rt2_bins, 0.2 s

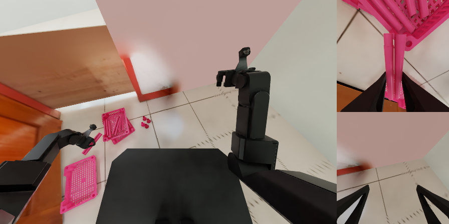R 607 -273 456, 83 -9 -55, -2 -99 14, 99. L 354 538 112, -1 -1 -100, -41 -91 1, 31. Base. Camera 220 25 769, 50 0 -87, 0 -100 0

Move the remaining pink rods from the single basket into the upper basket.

0 128 128 128 128 128 128 2 138 125 128 132 132 150 194 128 128 128
